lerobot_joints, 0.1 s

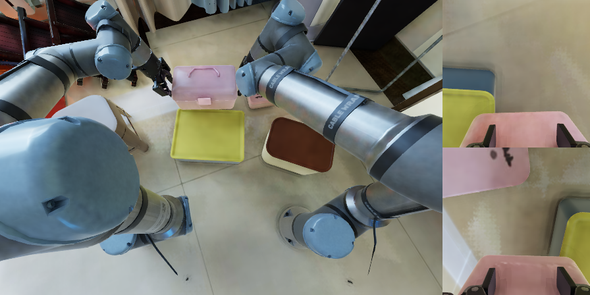R joints -60 -104 -104 -52 107 119, 539 -56 171, -1 34 -94, -100 -2 0, 63. L joints -75 -98 -107 -70 71 284, 531 215 169, 1 -34 -94, 100 3 -1, 63. Camera 79 7 766, 31 1 -95, 1 -100 0
{"right_j1.pos": -60.5, "right_j2.pos": -104.1, "right_j3.pos": -104.2, "right_j4.pos": -52.0, "right_j5.pos": 107.4, "right_j6.pos": 119.4, "right_grip.pos": 72, "left_j1.pos": -74.9, "left_j2.pos": -98.0, "left_j3.pos": -107.5, "left_j4.pos": -69.5, "left_j5.pos": 70.8, "left_j6.pos": 283.8, "left_grip.pos": 72}

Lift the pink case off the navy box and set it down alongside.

{"right_j1.pos": -61.4, "right_j2.pos": -107.0, "right_j3.pos": -100.1, "right_j4.pos": -53.3, "right_j5.pos": 107.9, "right_j6.pos": 118.7, "right_grip.pos": 72, "left_j1.pos": -75.6, "left_j2.pos": -101.3, "left_j3.pos": -103.5, "left_j4.pos": -70.1, "left_j5.pos": 70.5, "left_j6.pos": 283.2, "left_grip.pos": 71}
